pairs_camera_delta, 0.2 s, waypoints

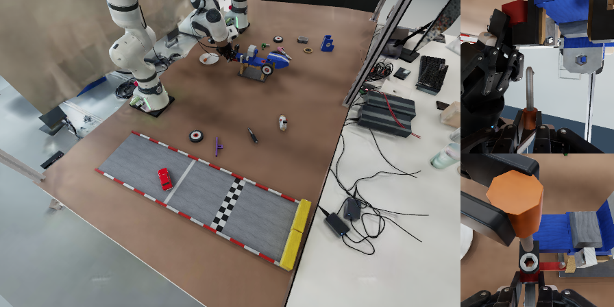R -4 -599 1303, 22 12 97, 91 34 -25, 24. L 4 -692 1226, 60 67 -44, 80 -50 34, 18. Camera 869, -2 -56 -83

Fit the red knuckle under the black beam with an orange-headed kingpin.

R: position x=+0 y=+0 z=+0 grip=-24 | L: position x=-5 y=+13 z=+7 rotation rx=+0.6 ry=+2.8 rz=+0.4 grip=-18
